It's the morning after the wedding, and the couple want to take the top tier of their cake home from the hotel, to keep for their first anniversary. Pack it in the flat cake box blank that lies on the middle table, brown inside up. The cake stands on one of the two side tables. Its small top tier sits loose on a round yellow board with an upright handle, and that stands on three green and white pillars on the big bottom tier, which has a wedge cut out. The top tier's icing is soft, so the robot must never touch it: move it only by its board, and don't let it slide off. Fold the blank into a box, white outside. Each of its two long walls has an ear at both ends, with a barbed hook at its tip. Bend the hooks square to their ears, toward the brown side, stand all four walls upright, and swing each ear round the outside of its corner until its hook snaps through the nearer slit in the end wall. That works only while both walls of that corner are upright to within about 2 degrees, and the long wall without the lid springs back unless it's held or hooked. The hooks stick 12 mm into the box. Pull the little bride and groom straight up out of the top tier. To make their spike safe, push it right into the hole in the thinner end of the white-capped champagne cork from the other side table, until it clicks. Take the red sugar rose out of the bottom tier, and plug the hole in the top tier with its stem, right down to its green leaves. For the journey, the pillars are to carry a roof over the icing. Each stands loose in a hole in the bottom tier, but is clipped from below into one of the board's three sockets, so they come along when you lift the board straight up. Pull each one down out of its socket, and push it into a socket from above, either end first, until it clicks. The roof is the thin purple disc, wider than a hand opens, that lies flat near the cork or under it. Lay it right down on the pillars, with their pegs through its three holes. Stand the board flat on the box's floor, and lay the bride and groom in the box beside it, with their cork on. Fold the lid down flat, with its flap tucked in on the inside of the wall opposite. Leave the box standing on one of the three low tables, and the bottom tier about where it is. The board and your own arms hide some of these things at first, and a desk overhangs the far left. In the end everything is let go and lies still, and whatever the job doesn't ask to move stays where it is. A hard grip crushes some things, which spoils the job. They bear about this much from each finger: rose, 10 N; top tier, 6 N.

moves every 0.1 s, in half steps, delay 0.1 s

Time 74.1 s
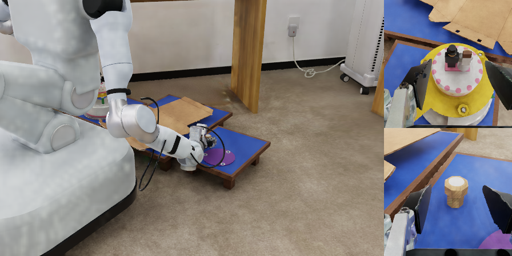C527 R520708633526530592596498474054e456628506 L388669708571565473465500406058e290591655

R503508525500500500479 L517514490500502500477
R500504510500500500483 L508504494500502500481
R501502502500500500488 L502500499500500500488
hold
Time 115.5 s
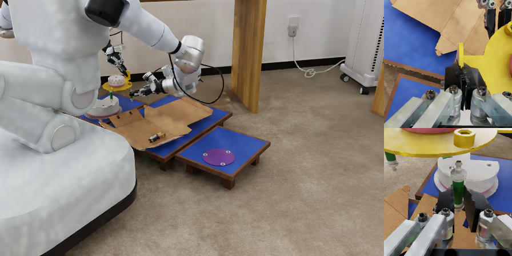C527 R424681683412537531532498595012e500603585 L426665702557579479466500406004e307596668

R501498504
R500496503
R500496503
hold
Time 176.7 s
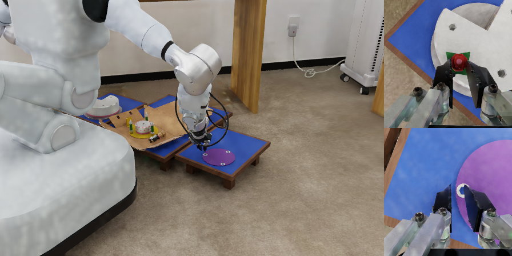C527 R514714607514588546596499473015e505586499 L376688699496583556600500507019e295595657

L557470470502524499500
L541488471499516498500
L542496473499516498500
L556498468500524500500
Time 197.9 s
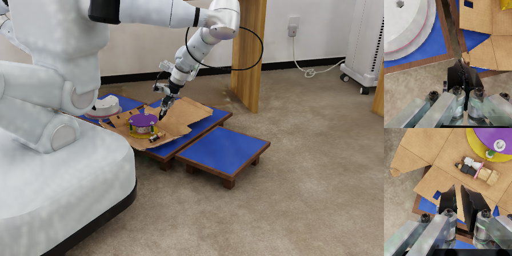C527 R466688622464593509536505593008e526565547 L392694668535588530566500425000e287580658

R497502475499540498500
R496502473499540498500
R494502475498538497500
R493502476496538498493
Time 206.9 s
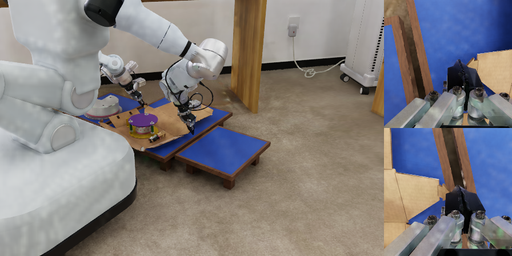C527 R504712639525595521567499426000e516596547 L443709712539585534566500425000e331604675

R485492513 L513492484
R480494517 L516492481
R479492519 L515494480
R496480505 L500472497e494480512
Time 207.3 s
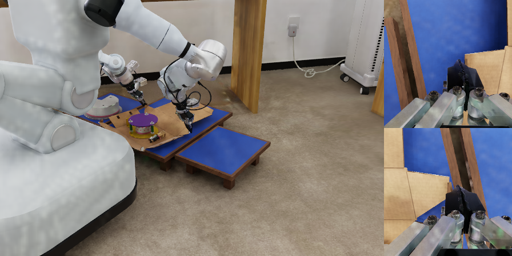C527 R501711641525595521567499426000e515596547 L446708709540585534566500425000e331603675

R513466491 L488452514e479462519
R509448481500502503514 L470442502502500499514
R493436483500502503507 L458448471502500499513
R470456482500498503521 L456476441499502498535
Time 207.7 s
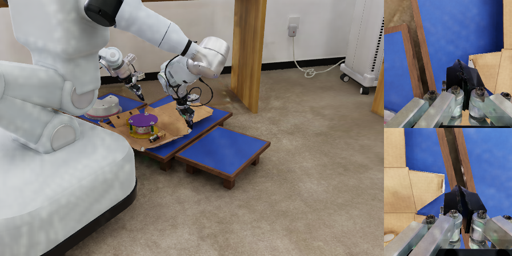C527 R502702638524595520566499425008e517594545 L440698708539585535566500425010e326598677

R457484477498498504515 L458496437499502498527
R448502468496500505512e490518483 L451510437498502501517
R462506473e490518483 L463508455
R460506474498500504520 L464506457500500500524
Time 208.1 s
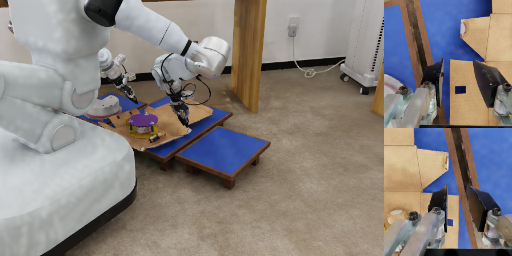C527 R494701633521596519567499426023e517594542 L432698697540585534565499424036e317596674

R456506472496500505519 L461504452500500500524
R450508471496498505513 L452510443498500501517
R460508474498500504500 L466506455500500500505
R464506477498500504520 L481504477
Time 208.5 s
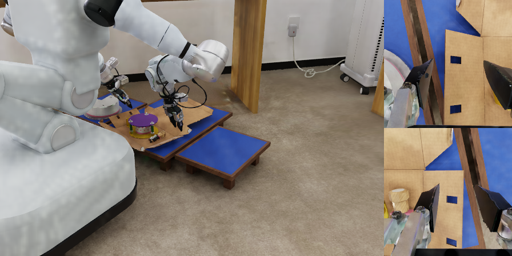C527 R486701629519597517567500425041e516596541 L425699689540585534566500424059e312595672

R468506479498500504519 L494502492
R470506482498498504513
R476504483
R481504487
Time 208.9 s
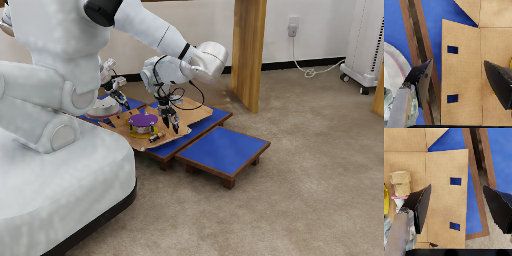C527 R481702626517597516567500426060e515597540 L424699688540585534565499424060e311595672

R482504488497500502500
R484504487
R483502490
R483504490
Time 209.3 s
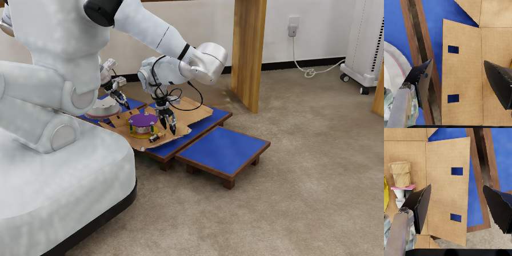C527 R478702624517597515567500426060e515597540 L424700688540585534565500424060e311595672

R487504492
R491502494
R496502498
R496502498
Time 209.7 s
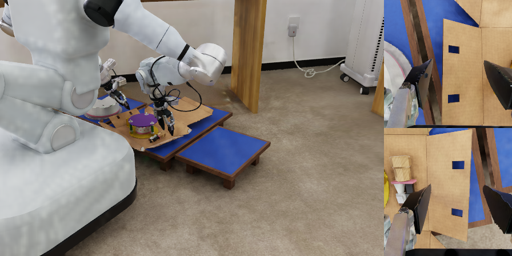C527 R477703623516598515567500426060e514598540 L424699688540585534565500424060e311595671

R498502497
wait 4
R498530501 L499528498
R496560501 L500558497
R495554496 L497556492
R493542500 L499546491
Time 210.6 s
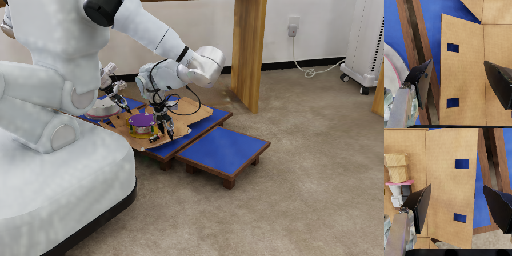C527 R476710622516598515567500426060e512601541 L424707687540585534565500424060e313598671

R493540510 L507542490
R490518510 L506520484
R490490507 L504492488
R491474511 L507474490
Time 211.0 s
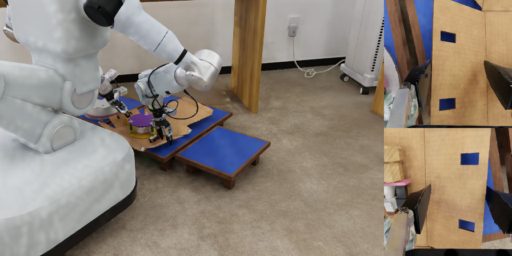C527 R474714623517598514567499426060e511603543 L425710685540585534566500425060e315600670

R493468517 L510472490
R489470520501500502492 L514472485499502498492
R487470524501500502492 L517474483499502498491
R483474532503500500487 L525478480499502498486
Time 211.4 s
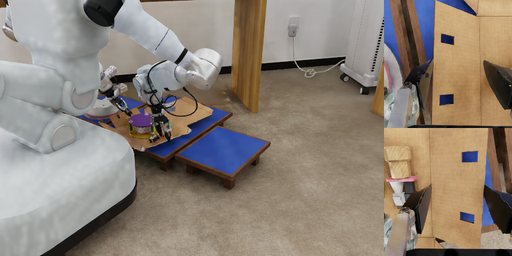C527 R474710624517598512566498425055e511603544 L425706685539585535566501425054e315600671

R479478539504498502490 L532480472498502497490
R474488543505498504485 L539486465496502498486
R470494548507498503488 L542494456495504496489
R471496545508498504491 L540498452492506496492
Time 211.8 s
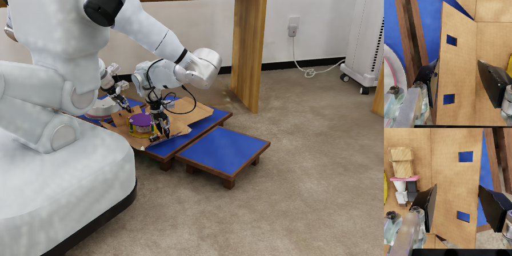C527 R473708626519598511566495425044e510604547 L427702687537584540568505427042e317601671

R467498543507498507487 L539502441488508494487e514516495
R465500544509498509489 L532502445490506497489
R469500539507498507492 L512502469496502501492
R484500519504498502488e504494519 L515500477496504498489
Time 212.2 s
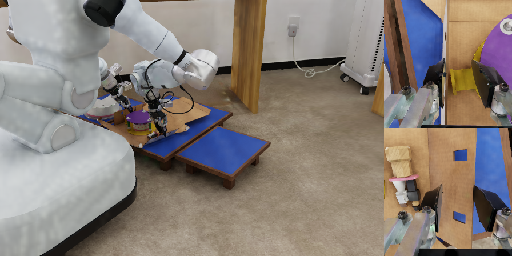C527 R471709631518598513566498425033e509605550 L431703681538585536567502426031e318602670

R488498514504498502489e506490515 L511500480496504498490
R488496511502496503484 L508500484496504498485
R488496511503498505488 L508500484496504498489
R490496510505498504485 L508500484495504496486
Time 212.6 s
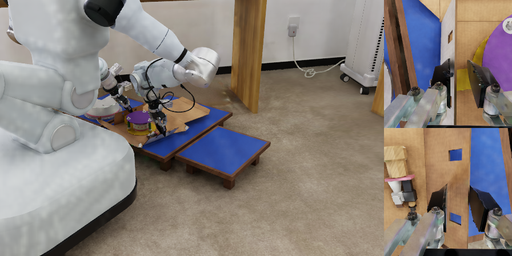C527 R471709630518598512566497425020e510604551 L430703682538585536567502425017e318602670

R490496510505498504489 L508498484495504496490
R491498509502498503482 L510498483496502498486
R490498507502500503483 L515498480496504498491
R490498507502500503483 L515498480495504496493
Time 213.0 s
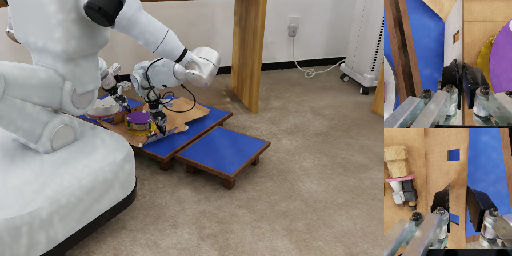C527 R471709630517598513566498425018e511603551 L429703683538585536567502426008e317602670

R490500507 L517498478495504496493
R492500506 L517498478495504496493
R492500506 L517498478
R490500507 L517498478
R490500507 L517498478
R492500506 L517498478
R492500506 L517498478
R490500507 L517498478
R490500507 L517498478
R492500506 L517498478
R492500506 L517498478
R490500507 L517498478
R490500507 L517498478
R492500506 L517498478
R492500506 L517498478
R493498505501498502509 L517498478
R495496503 L517498478
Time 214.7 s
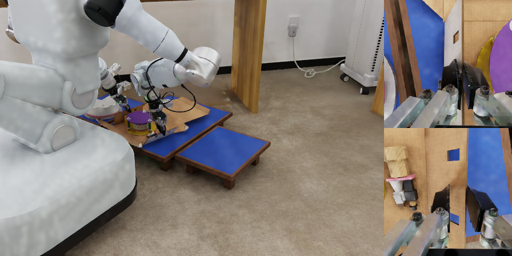C527 R471709631517598514566499425018e511603550 L429703683538585536567502425008e317602670

R496494501501500502514 L517498478
R497492500501500502512 L515498480
R502494496501500502516 L513498481
R507496495501500502509 L508498487
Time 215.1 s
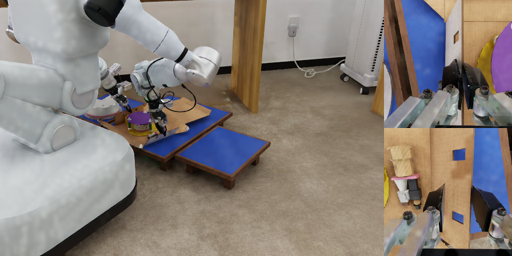C527 R471708629517598513566499425032e511602550 L431703681540585534566500425007e318602670

R507496495501498502513e512484496 L504500492
R505496494501498502509e510484497 L501500494
R508496494503500500513
R508498494503500500509
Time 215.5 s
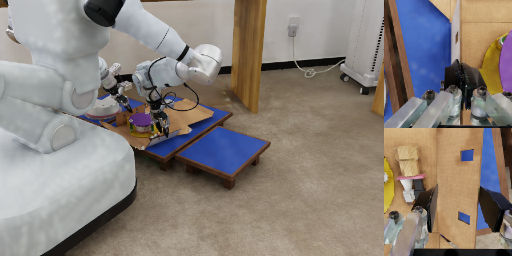C527 R473708627516598514567500426047e513600548 L432702680540585534565499424003e318602671

R504498499500500500505
L497502502
L496502505
L496502505
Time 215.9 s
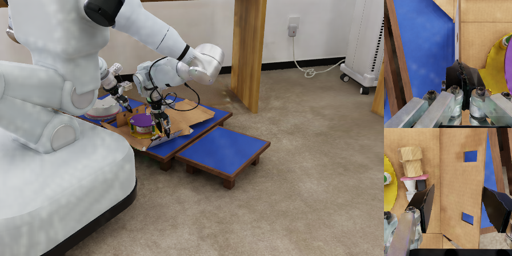C527 R473708627516598514567500426052e513600548 L432702679541585533565499424002e318602670

L498502504
L498502504
L498502504
L497502502
L497502502
L497502502
L497502502
L497502502
L497502502
R497490507 L497502502
R494480512 L497502502
R487480516503500500488 L497502502
R481484521503500500488 L497502502
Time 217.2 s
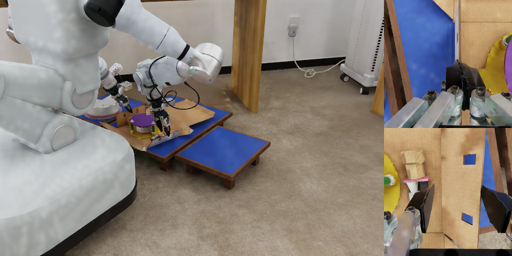C527 R473706628517598513566499425050e513600549 L432702679541585533565499424002e318602670

R481496525501498502483 L497502502
R479508529502498503488 L497502502
R489510515501500502492 L497502502
R491512509501500502492
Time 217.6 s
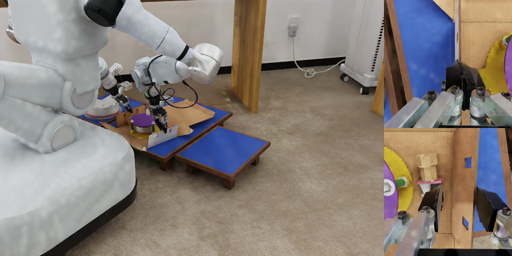C527 R471705632516598514567499426035e512601552 L432702679541585533565499424002e318602670

R493518507501500502493e500498517
R493518505500500500495e500498517
R498512501499500498492
R500510497500500500493
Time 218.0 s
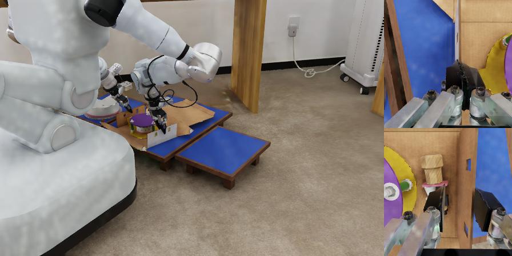C527 R470708634516598514567500425027e512601554 L432702679541585533565499424002e318602670

R503508493500500500488
R503506490500500500491
R505504489500500500488
R504504488500500500492
